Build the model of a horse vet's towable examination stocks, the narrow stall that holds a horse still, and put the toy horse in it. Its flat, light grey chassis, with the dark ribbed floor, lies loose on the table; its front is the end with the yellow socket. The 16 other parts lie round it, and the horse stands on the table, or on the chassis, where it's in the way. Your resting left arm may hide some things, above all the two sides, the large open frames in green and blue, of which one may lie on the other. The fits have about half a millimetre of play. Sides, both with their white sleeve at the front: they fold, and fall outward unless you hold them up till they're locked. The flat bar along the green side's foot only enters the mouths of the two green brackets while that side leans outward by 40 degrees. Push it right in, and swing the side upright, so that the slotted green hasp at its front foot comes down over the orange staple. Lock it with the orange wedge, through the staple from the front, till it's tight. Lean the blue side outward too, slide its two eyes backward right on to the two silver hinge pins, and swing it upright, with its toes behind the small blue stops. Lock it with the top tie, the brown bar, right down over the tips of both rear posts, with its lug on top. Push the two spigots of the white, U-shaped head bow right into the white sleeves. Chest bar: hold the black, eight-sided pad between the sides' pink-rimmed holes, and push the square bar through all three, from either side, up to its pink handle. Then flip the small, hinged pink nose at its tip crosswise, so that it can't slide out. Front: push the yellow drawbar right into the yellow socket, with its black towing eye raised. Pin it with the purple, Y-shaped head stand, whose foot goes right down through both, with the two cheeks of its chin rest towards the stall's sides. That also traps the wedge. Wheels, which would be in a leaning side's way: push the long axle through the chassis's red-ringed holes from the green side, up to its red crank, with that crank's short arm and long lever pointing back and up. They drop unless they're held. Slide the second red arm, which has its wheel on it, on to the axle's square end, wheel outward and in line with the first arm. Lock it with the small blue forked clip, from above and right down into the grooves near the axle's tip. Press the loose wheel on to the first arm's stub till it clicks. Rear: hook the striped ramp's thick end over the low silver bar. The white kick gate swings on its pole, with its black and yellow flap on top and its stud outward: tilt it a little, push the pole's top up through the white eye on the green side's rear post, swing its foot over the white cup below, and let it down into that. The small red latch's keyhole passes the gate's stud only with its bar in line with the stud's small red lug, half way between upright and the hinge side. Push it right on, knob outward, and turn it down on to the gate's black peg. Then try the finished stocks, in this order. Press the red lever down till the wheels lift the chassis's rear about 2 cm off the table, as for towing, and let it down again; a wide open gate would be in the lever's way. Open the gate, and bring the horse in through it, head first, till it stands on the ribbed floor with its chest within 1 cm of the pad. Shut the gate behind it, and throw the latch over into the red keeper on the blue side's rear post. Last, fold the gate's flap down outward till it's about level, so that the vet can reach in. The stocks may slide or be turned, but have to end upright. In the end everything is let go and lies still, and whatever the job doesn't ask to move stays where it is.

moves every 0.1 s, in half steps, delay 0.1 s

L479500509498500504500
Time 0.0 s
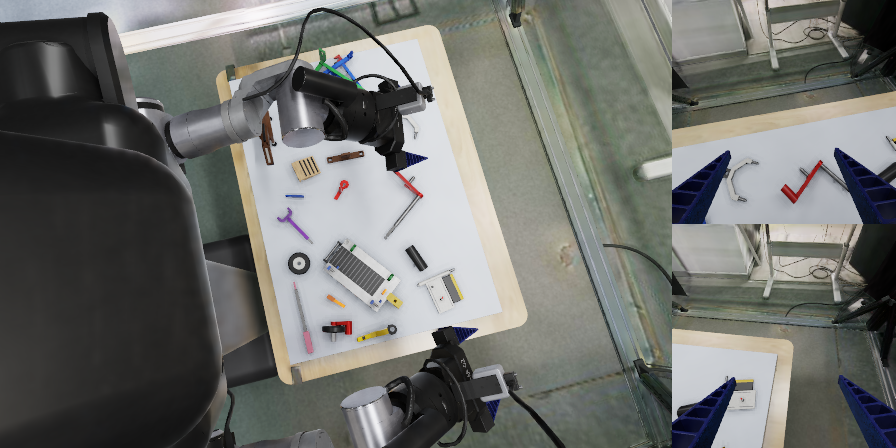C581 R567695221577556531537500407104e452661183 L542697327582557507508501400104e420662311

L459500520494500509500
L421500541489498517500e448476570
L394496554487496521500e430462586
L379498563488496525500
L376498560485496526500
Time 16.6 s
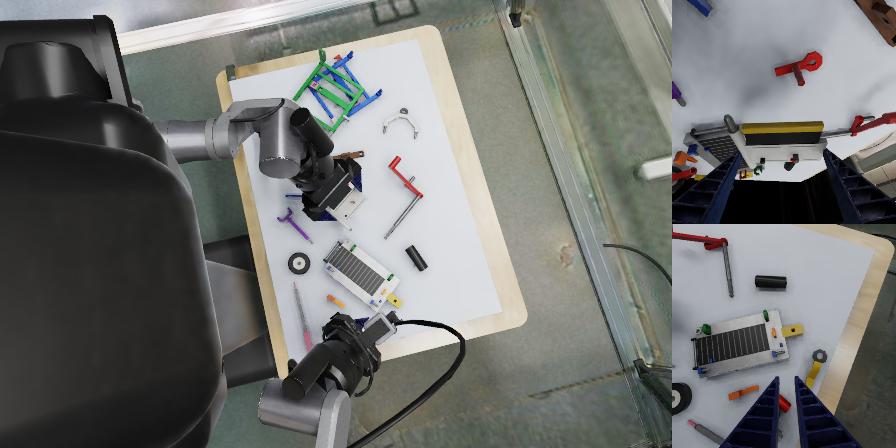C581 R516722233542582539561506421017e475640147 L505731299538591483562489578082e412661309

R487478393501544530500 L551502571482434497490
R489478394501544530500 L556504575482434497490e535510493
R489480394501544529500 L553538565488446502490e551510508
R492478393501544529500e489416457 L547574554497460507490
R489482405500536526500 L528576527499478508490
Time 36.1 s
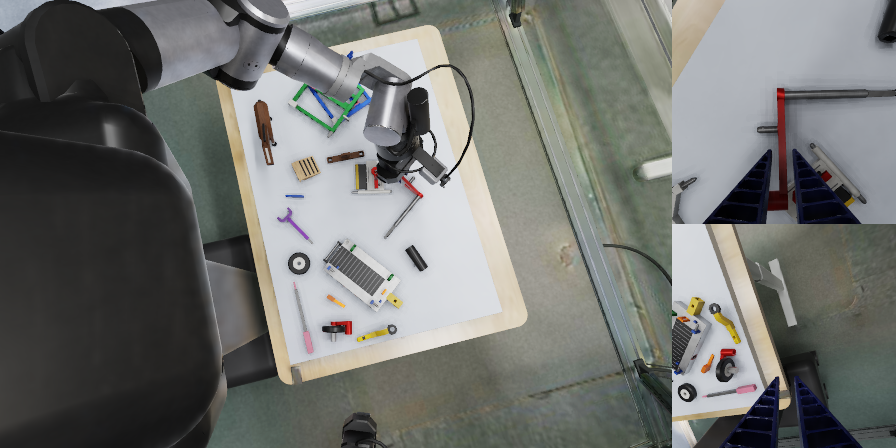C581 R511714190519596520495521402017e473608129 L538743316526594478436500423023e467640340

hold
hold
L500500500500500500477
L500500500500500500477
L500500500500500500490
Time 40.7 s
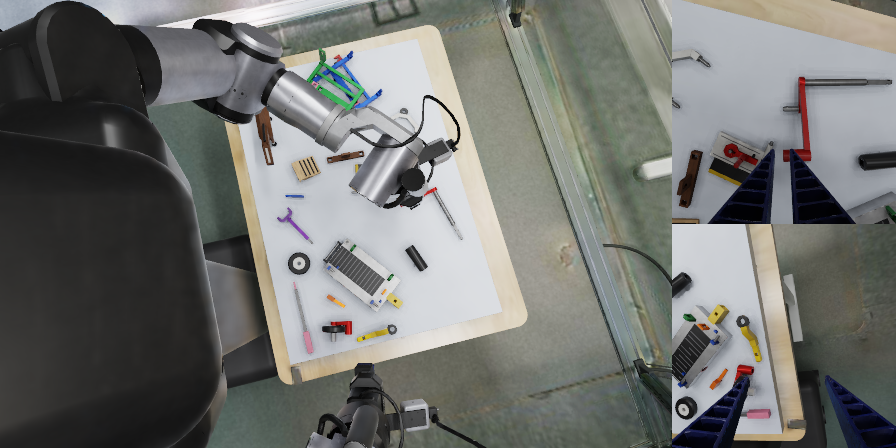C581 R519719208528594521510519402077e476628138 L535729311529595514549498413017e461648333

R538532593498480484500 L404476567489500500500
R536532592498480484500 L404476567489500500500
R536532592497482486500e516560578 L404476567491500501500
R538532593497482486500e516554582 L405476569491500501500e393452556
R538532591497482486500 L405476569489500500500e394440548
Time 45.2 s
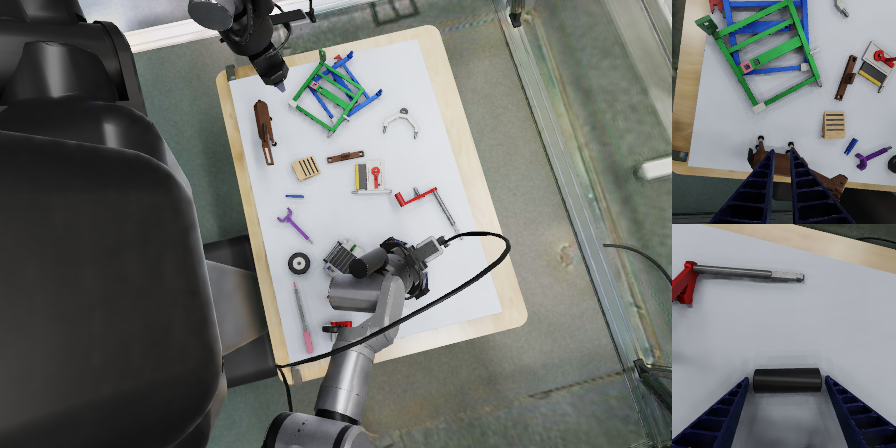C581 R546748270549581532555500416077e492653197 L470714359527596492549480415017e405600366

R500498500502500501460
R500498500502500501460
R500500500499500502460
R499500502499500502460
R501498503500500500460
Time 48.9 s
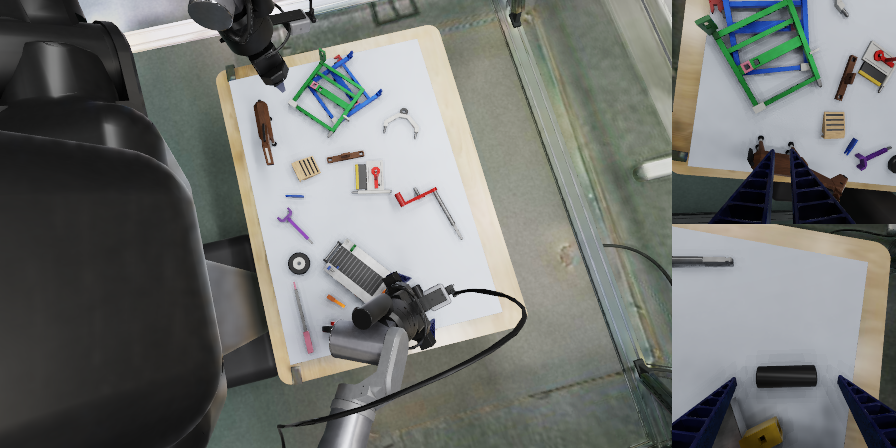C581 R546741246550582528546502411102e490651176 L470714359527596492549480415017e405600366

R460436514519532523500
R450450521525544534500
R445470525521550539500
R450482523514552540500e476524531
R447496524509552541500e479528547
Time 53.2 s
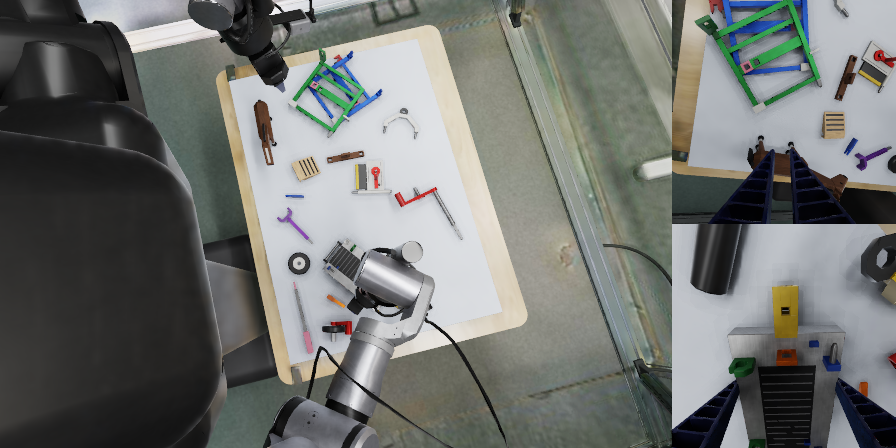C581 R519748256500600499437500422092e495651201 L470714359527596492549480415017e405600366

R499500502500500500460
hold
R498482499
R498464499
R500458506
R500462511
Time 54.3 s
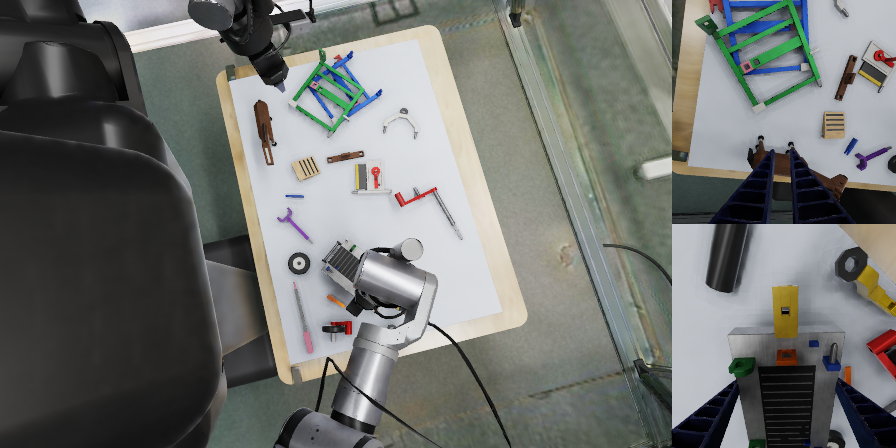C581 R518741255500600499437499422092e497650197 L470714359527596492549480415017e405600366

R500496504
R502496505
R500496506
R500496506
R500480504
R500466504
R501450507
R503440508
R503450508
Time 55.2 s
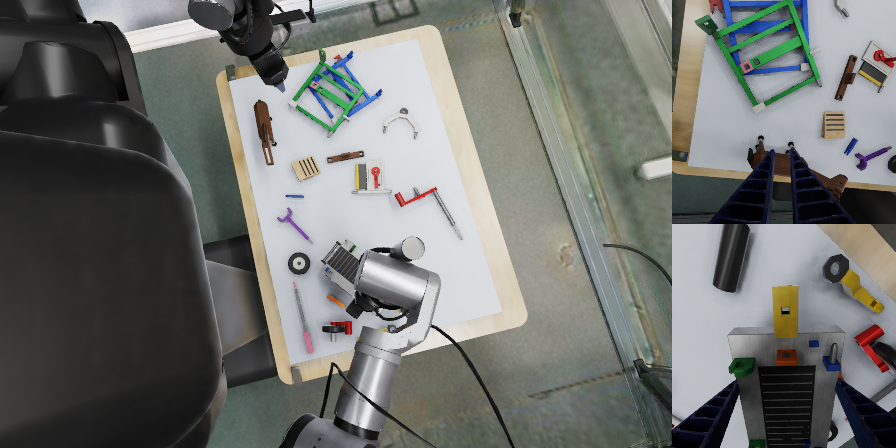C581 R518734254500600498437498422092e498649195 L470714359527596492549480415017e405600366

R503464508
R502480505
R504490506
R502494505
R501494507
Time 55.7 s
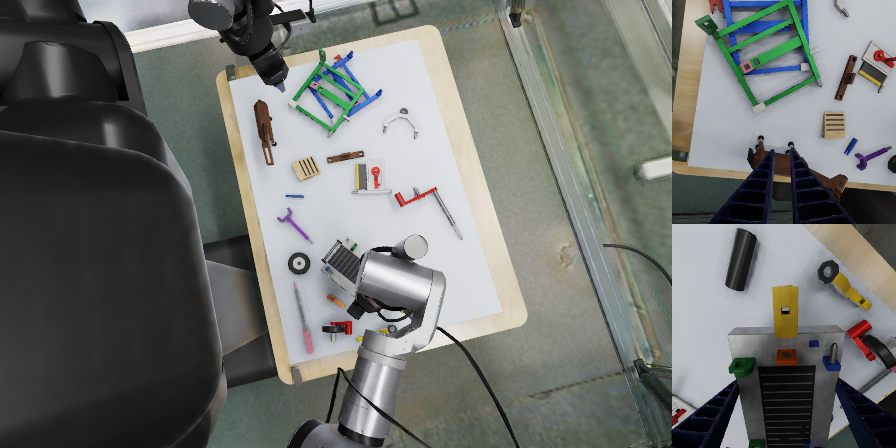C581 R518729254500600498437499422092e499648193 L470714359527596492549480415017e405600366

R501496507
R501496507
R501496507
R501496507
R501494507500502500490e500500504
R500496506500506500490e502498505
R500498506501510498490e503498503
R500498506501514498490e504498502
R500496511500520500490e505496504
R501496513500524500490e506494507
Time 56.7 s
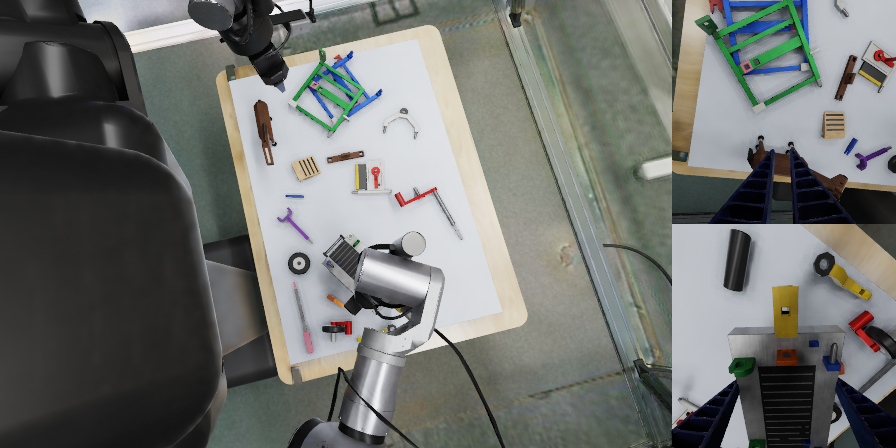C581 R518728256501600498430499429092e500648194 L470714359527596492549480415017e405600366

R498498514501526498490e506494507
R497500514501530498490e507494505
R496498516501532498490e509494506
R500496515501536498490e508492507
R498496514500538500490e508492507
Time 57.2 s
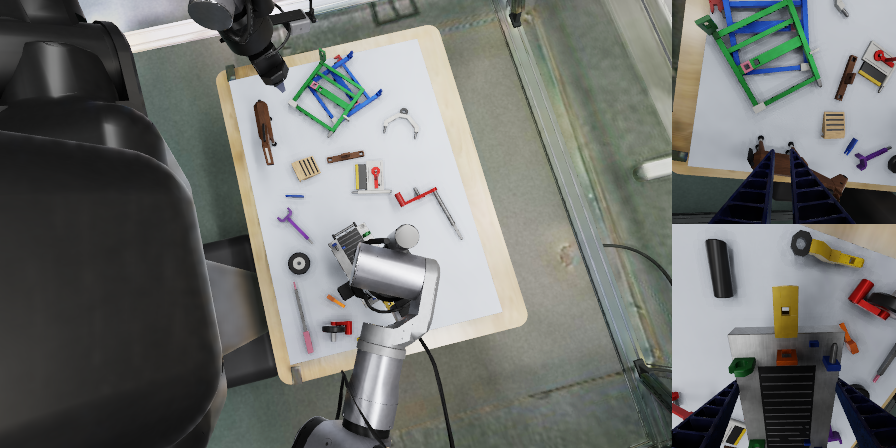C581 R518728259501600498412500452092e502647196 L470714359527596492549480415017e405600366

R498498516500538500490e510492508
R498500516501538498490e510492508
R498498516501540498490e508492507
R498498514501540498490e508492507
R500498517503540499490e508492507
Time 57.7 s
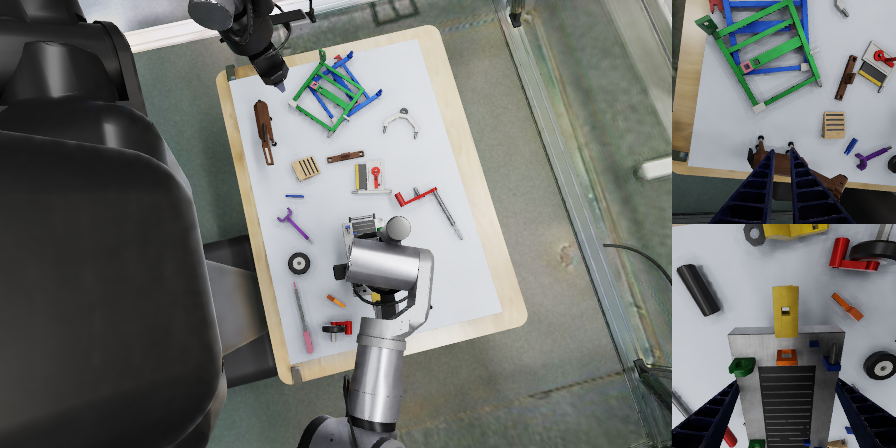C581 R517728263501600498401501489092e504645197 L470714359527596492549480415017e405600366

R498498516502540501490e508492507
R499498513502538501490e508492507
R499500513501536498490e506492507
R498500510501534498490e506494507
R498500510503530499490e507494505
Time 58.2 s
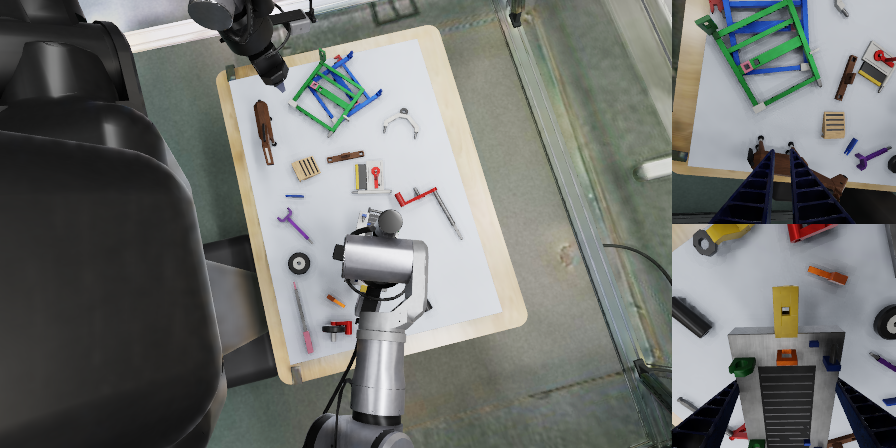C581 R517728266500600498403501526092e506643199 L470714359527596492549480415017e405600366

R501498509503528499490e507494505
R501498507500526500490e507494505
R501498507500522500490e505494504
R500500506503516499490e503496503
R500500504503510499490e502498501
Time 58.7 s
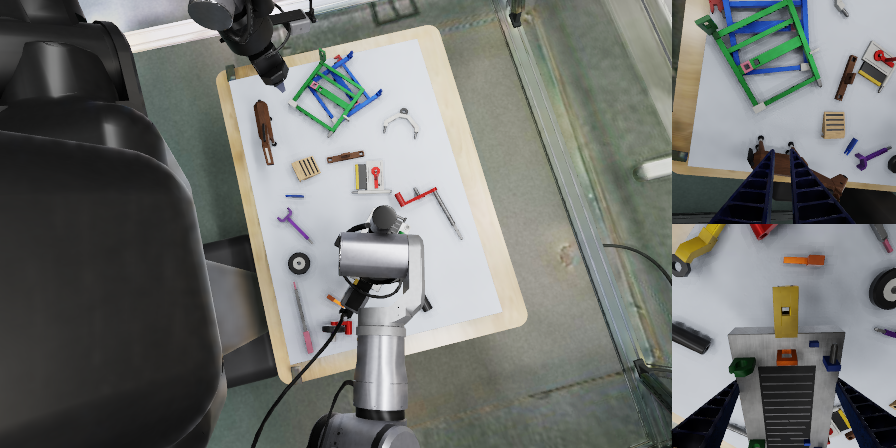C581 R517728267500600499413501549092e507641201 L470714359527596492549480415017e405600366

R501498503500506500490e502498501
R501496503e501498503
hold
hold
hold
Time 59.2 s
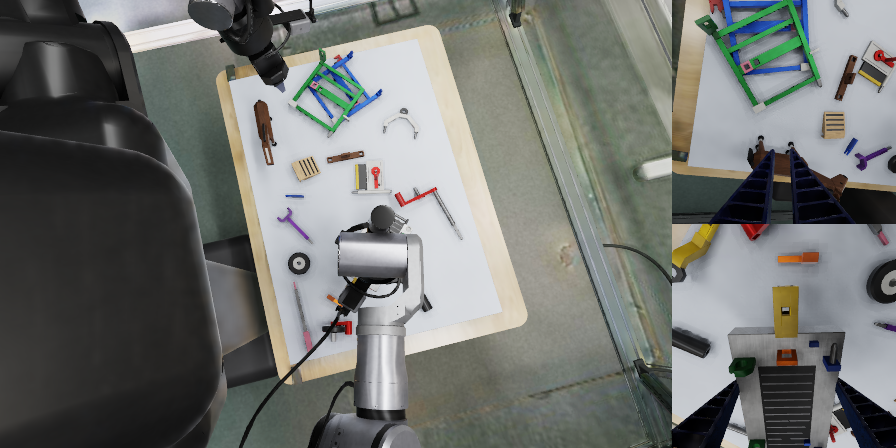C581 R517728267500600499415500552092e507641201 L470714359527596492549480415017e405600366

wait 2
R501518503
R501536503
R500566496
R500584496
R499574493
R501556492
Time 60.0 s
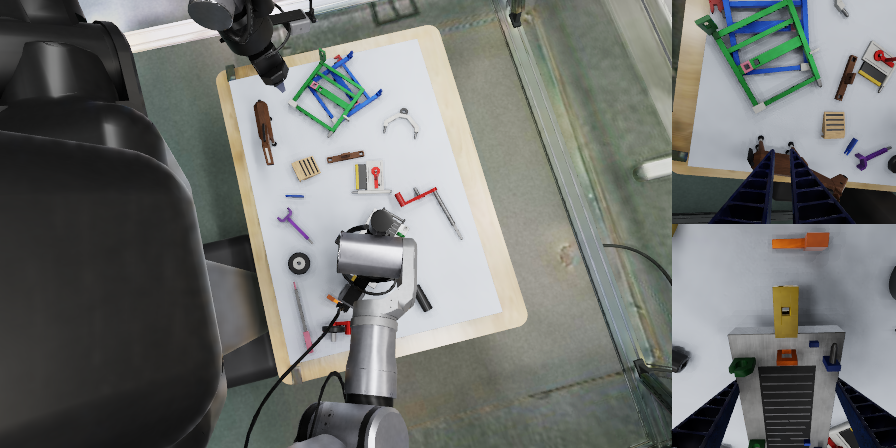C581 R517741269500600500415500552092e503644205 L470714359527596492549480415017e405600366

R502536494
R500526494
R500514496
R500506496e506496496
R499502497e508494497
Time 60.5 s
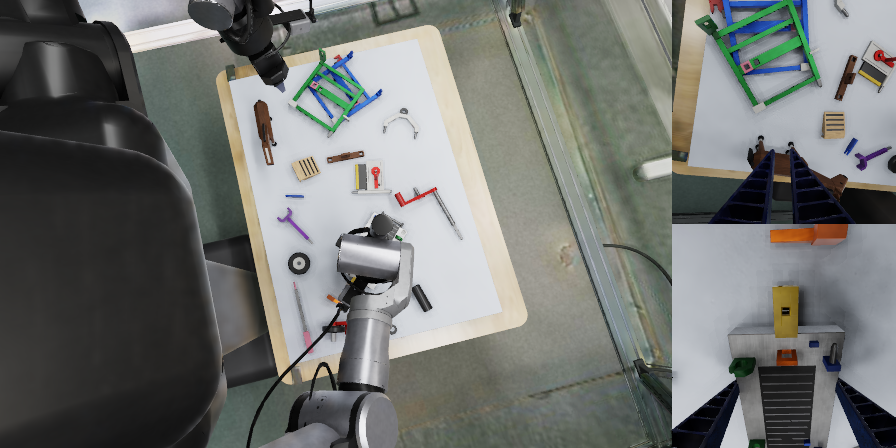C581 R517748268500600500415500552092e501646208 L470714359527596492549480415017e405600366

R504502495
R503502493
R502502496
R502502496
R502502496
R502502496501500498514
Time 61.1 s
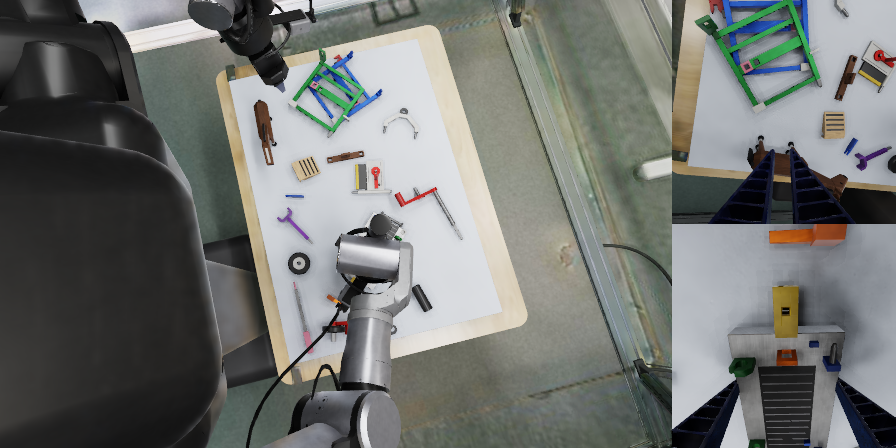C581 R517748268500600500415500552092e501645208 L470714359527596492549480415017e405600366

R502502496501500498510
R500502496500500500508
R499504493
R499506493
R499506493
R499504493
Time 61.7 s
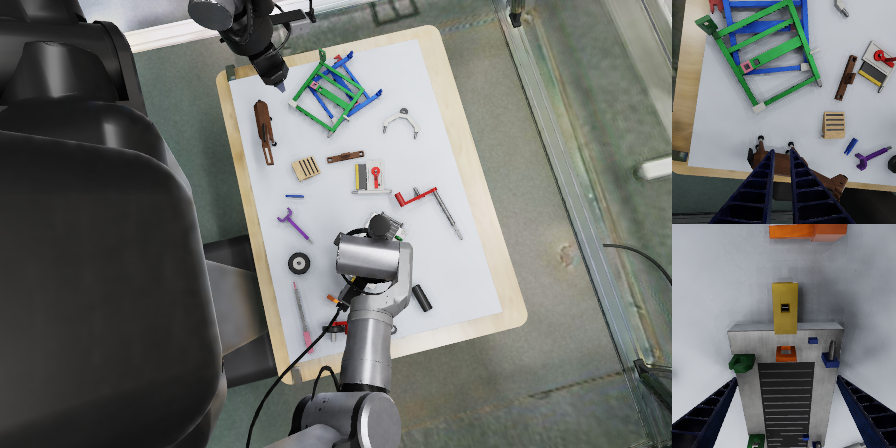C581 R517747269501600501415500552100e502645207 L470714359527596492549480415017e405600366

R499504493
R499490493
R499476493
R500462496
R498454495
R500464496
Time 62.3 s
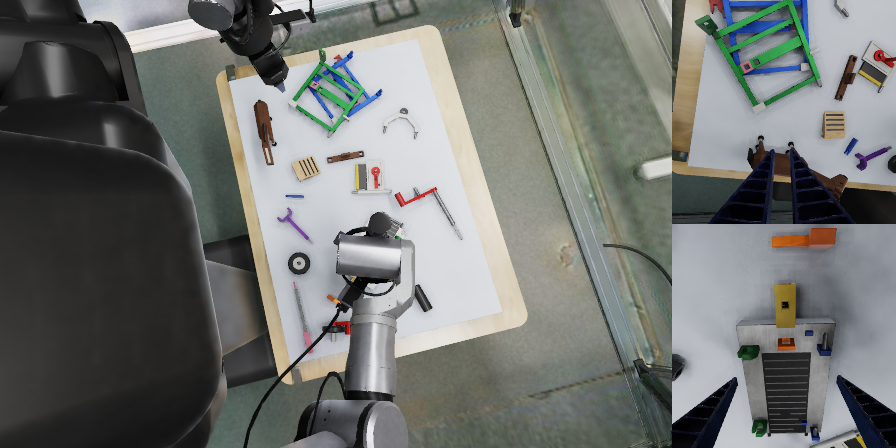C581 R517741269501600500415500552100e504644205 L470714359527596492549480415017e405600366

R500476496
R499490493
R500500494
R499504493
R499504493
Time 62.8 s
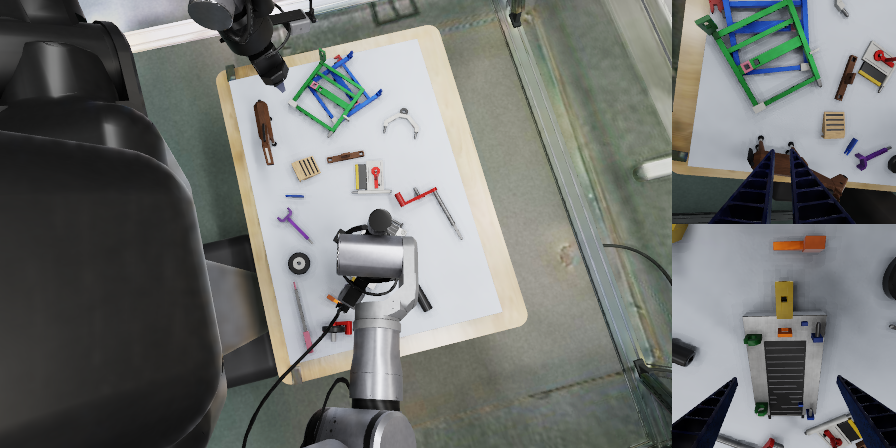C581 R517736269501600501415500552100e506642203 L470714359527596492549480415017e405601366

R499504493
R499504493
R499504493
R500504494
R500504494
R500502496
R500502496
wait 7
L512508498503494499508
L524518495504488500508
L550538484512480498505
L573554480518472499500
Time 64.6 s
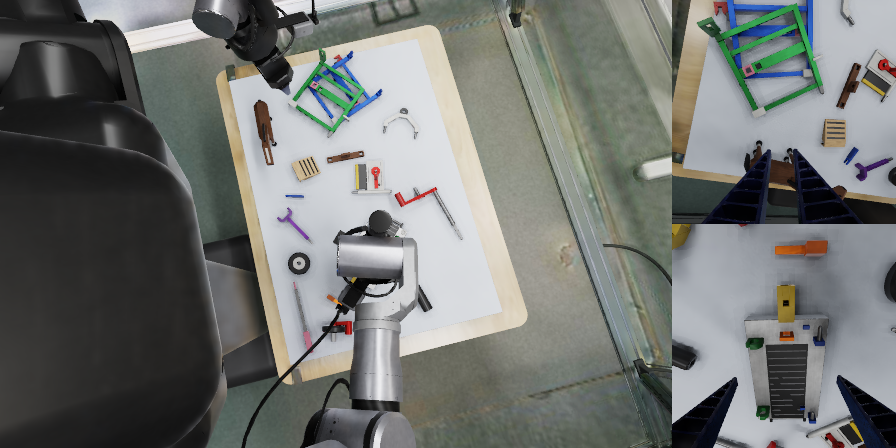C581 R517737268501600500415500552100e506642203 L473717359527596498555483419024e406608364

L590562470519468497500
L597566475520466498500
L586562475518468499500
L574554478518472499500
L548540487513480499500
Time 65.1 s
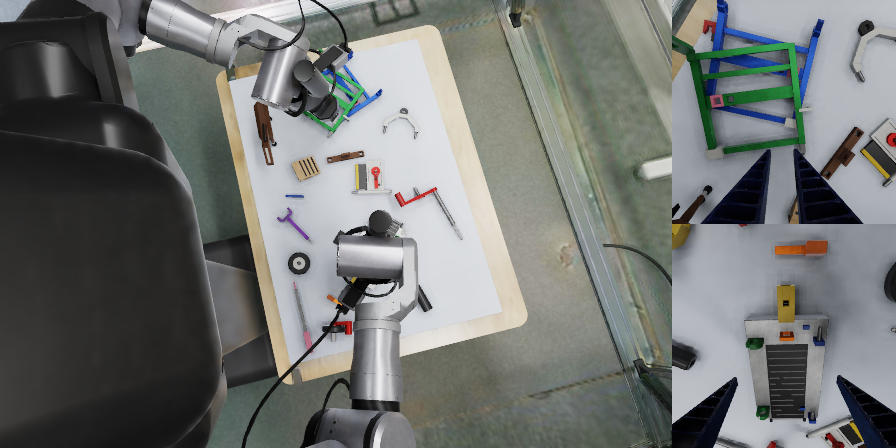C581 R517737268501600500415500552100e506642203 L494733354525594524577495436025e418640352

L532526489506488500500
L513512501504494502500
L504504500
hold
hold
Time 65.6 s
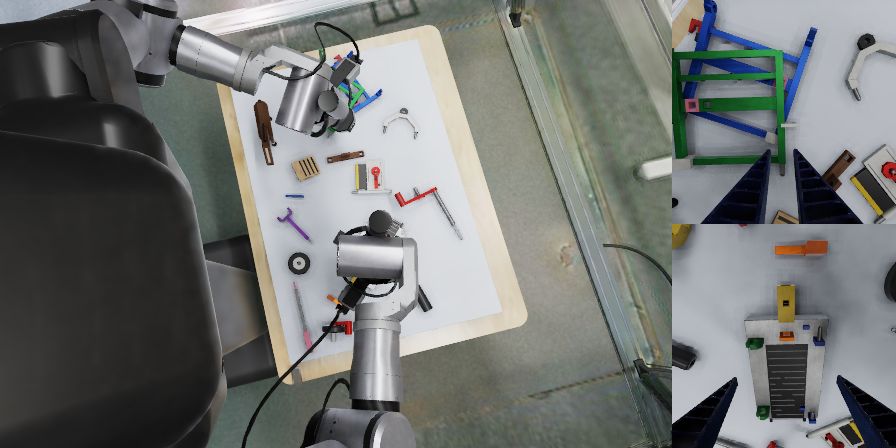C581 R517737268501600500415500552100e506642203 L500737352523593530582498442025e425648346

hold
R500484500
R500468500
R503452503
R503442503
R505452504
R504466506
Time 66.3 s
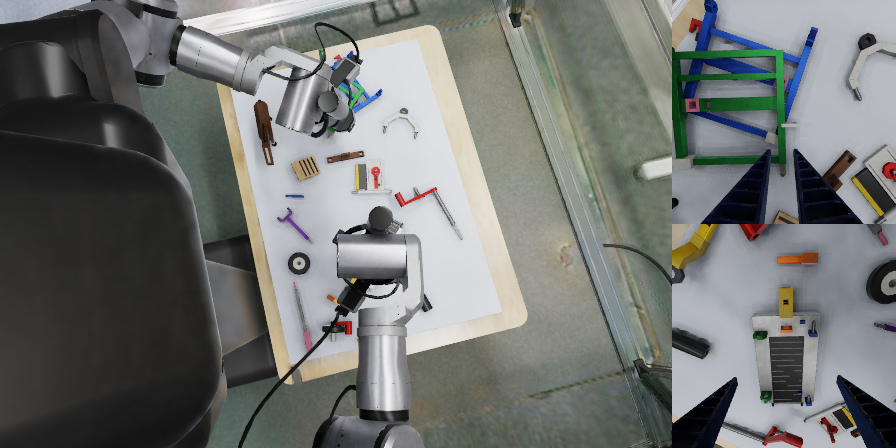C581 R517727267500600500415500552100e508640200 L500737352523593530582498442025e426648346

R501484503
R503494503
hold
hold
hold
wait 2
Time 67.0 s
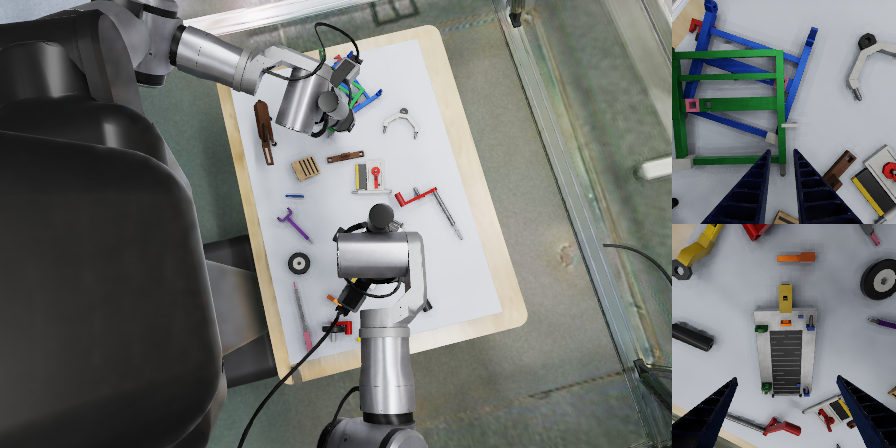C581 R517724268501600500415500552100e509639200 L500737352523593530582498442025e426648346

Re501500498
R500500500501496498500e501500498
R498500499501492498500e501500498
R496500498499488497500e501500498
R496500500499484497500e500500500
R494500500499480497500e499500502
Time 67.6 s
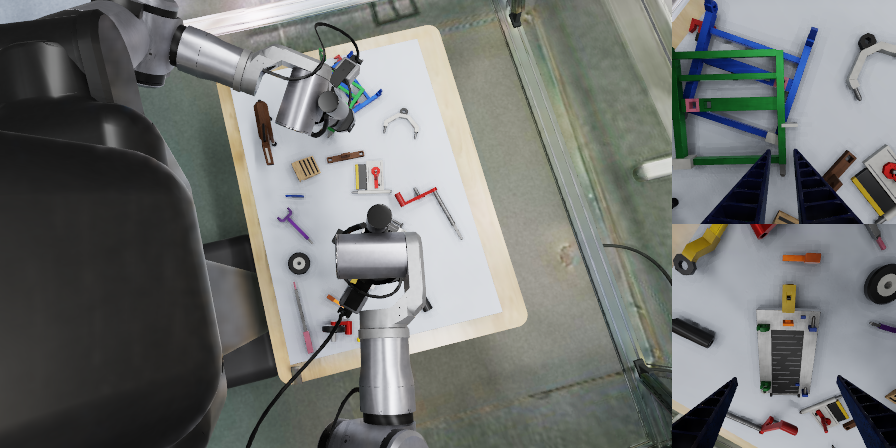C581 R517724268502600500412502547100e510639200 L500737352523593530582498442025e426648346

R493500501499476497500e501498503
R491500501499474497500e501498503
R491500501497470497500e501498503
R492500499497468497500e501498503
R491500501497464497500e501498503
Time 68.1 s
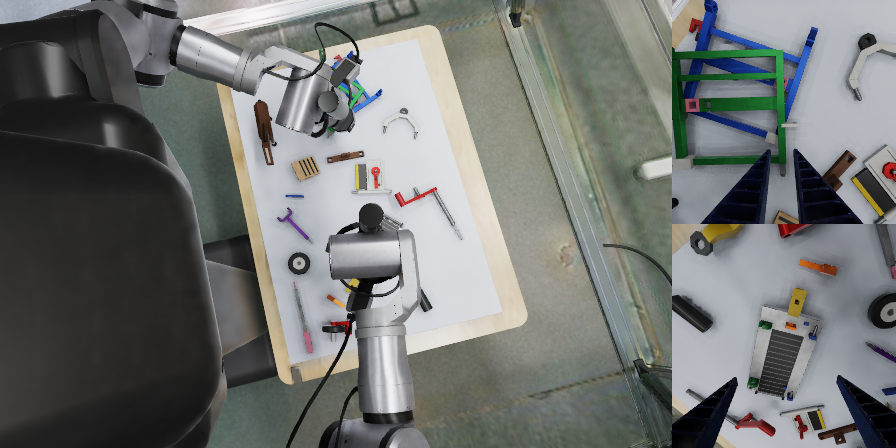C581 R515725267504600499403504525100e510638200 L500737352523593530582498442025e426648346

R489500500497462497500e501498503
R487500499495460496500e501498503
R487500499495456496500e501498503
R487500499495454496500e501498503
R488500497495452496500e502498501
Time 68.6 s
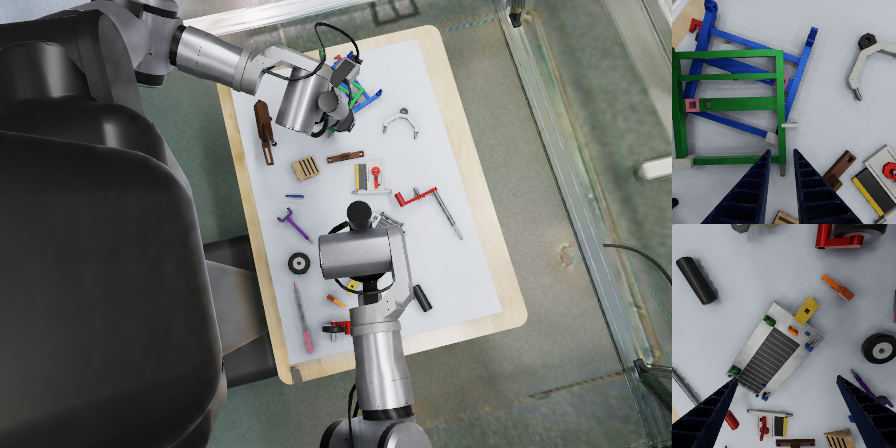C581 R513725267508600497401508487100e510638201 L500737352523593530582498442025e426648346

R486500497495450496500e502496501
R486500497495448496500e504496502
R487500495493446495500e503496503
R489500495493444495500e503496503
R487502495493444495500e501498503
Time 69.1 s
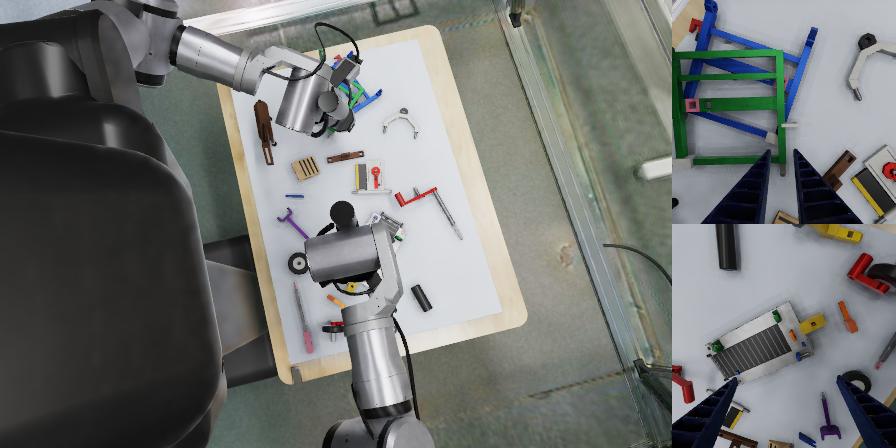C581 R510725266513599497419509442100e511637202 L500737352523593530582498442025e426648346

R484502496493442495500e501498503
R485500494493440497500e503496503
R485500494491440496500e502496505
R486502492491440496500e502496505
R486502492491438496500e503496503
